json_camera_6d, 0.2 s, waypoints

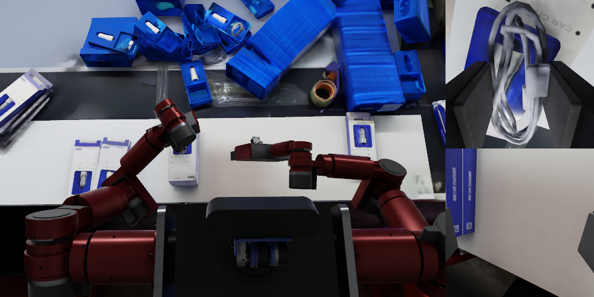R 74 25 1212, -46 11 88, 89 4 46, 78. L -145 -21 1227, 1 30 95, -91 40 -11, 30. Camera 1285, -1 -29 -96
{"right": {"position": [0.074, 0.025, 1.212], "rotation": [-0.016, -0.993, 0.114, 0.886, 0.039, 0.462], "gripper": 0.078}, "left": {"position": [-0.145, -0.021, 1.227], "rotation": [0.415, 0.868, -0.275, -0.910, 0.399, -0.114], "gripper": 0.030}}

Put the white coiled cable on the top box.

{"right": {"position": [0.074, 0.025, 1.212], "rotation": [-0.017, -0.994, 0.112, 0.888, 0.037, 0.459], "gripper": 0.078}, "left": {"position": [-0.131, -0.004, 1.228], "rotation": [0.412, 0.869, -0.275, -0.911, 0.396, -0.113], "gripper": 0.027}}
